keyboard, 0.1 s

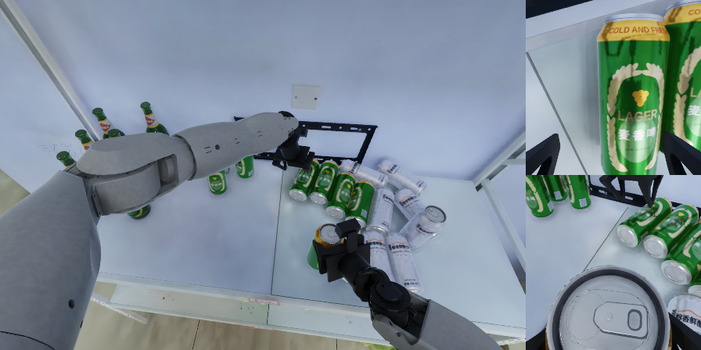R 163 598 266, -28 51 82, 95 1 32, 66. L 117 682 561, 29 95 5, 88 -25 -40, 80. Base. Head 8 52. Camera 767, 0 79 62, 100 0 0

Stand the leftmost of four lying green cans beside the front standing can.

R> x41 L> d3 s2 e1
